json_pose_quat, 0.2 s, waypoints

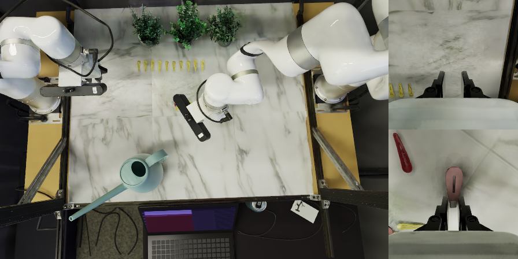R -82 -83 23, 0 0 -100, -86 -52 0, 12. L 29 316 126, 0 0 -100, 1 100 0, 23. Camera -310 -8 967, 17 -1 -98, -4 -100 0
{"right": {"position": [-0.082, -0.083, 0.023], "rotation": [0.002, -0.871, 0.492, 0.001], "gripper": 0.012}, "left": {"position": [0.029, 0.316, 0.126], "rotation": [0.001, 0.003, 1.000, 0.002], "gripper": 0.023}}

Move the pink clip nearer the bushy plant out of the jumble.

{"right": {"position": [-0.081, -0.084, 0.015], "rotation": [0.001, -0.870, 0.492, 0.000], "gripper": 0.000}, "left": {"rotation": [0.001, 0.002, 1.000, 0.001], "gripper": 0.024}}
